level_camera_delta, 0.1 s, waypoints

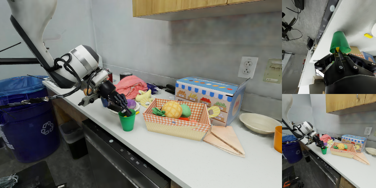R -62 318 564, 65 72 -23, 29 4 96, 11. Camera 403, -1 38 93, 100 2 0

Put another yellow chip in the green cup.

R502502506504500498510
